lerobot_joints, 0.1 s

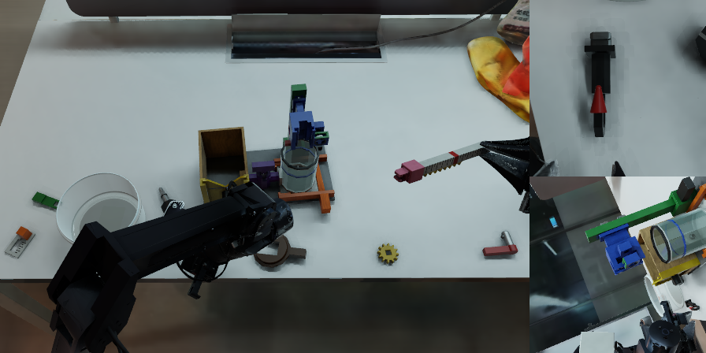R joints -28 108 99 -69 -78 30, 420 -317 254, 46 86 -23, -40 -3 -92, 14. L joints -43 123 92 -79 -33 -125, 304 152 49, 13 59 -79, 97 -24 -2, 24. Camera -4 -5 852, 51 4 -86, 6 -100 0
{"right_j1.pos": -28.1, "right_j2.pos": 108.4, "right_j3.pos": 98.7, "right_j4.pos": -68.9, "right_j5.pos": -78.3, "right_j6.pos": 29.6, "right_grip.pos": 16, "left_j1.pos": -42.7, "left_j2.pos": 122.6, "left_j3.pos": 91.8, "left_j4.pos": -79.5, "left_j5.pos": -33.1, "left_j6.pos": -124.8, "left_grip.pos": 27}

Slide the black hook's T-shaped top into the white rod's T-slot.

{"right_j1.pos": -28.1, "right_j2.pos": 108.4, "right_j3.pos": 98.7, "right_j4.pos": -68.9, "right_j5.pos": -78.3, "right_j6.pos": 29.6, "right_grip.pos": 0, "left_j1.pos": -41.3, "left_j2.pos": 121.8, "left_j3.pos": 87.8, "left_j4.pos": -73.7, "left_j5.pos": -33.8, "left_j6.pos": -122.3, "left_grip.pos": 26}
